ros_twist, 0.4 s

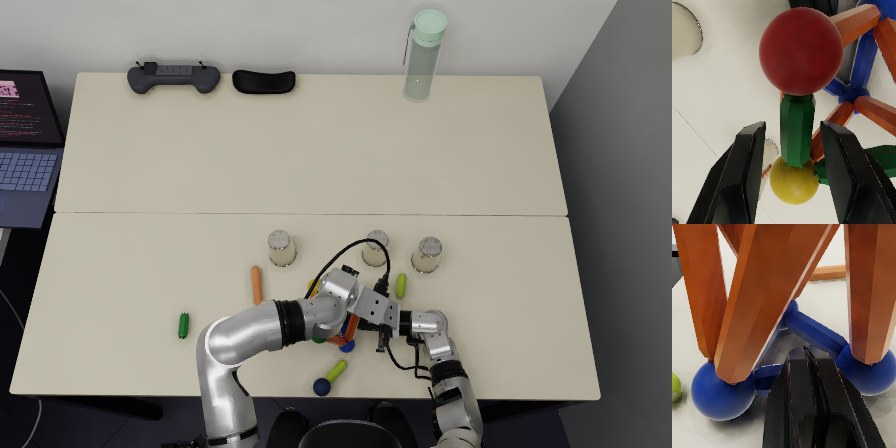R 286 -19 33, 13 98 -16, 99 -13 2, 0. L 306 -2 131, 21 1 -98, -87 45 -19, 31. Camera 39 2 1020, 42 -1 -91, -4 -100 -1

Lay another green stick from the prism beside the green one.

right_twist: {linear: {x: 0.000, y: 0.000, z: 0.000}, angular: {x: 0.00, y: 0.00, z: 0.00}}
right_gripper: {position: 0.000}
left_twist: {linear: {x: 0.000, y: 0.000, z: -0.001}, angular: {x: 0.00, y: 0.00, z: 0.00}}
left_gripper: {position: 0.028}
